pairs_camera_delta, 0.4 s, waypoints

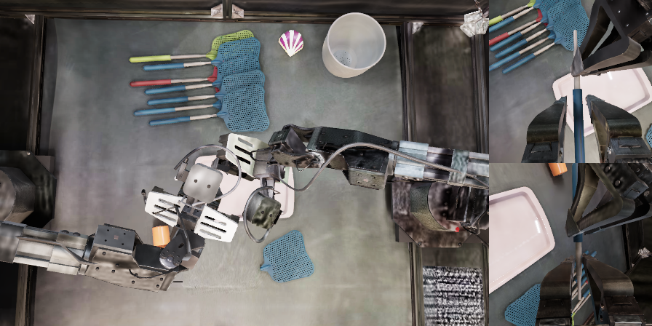R -47 4 695, -70 13 70, -70 -33 -64, 7. L -70 40 695, 20 -49 85, 93 36 -1, 22. Camera 854, 4 -10 -99

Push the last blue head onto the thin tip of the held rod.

R: position x=+0 y=+0 z=+0 rotation rx=+0.1 ry=+0.0 rz=-0.1 grip=-7 | L: position x=+0 y=+0 z=+0 rotation rx=+0.0 ry=+0.1 rz=+0.2 grip=-22
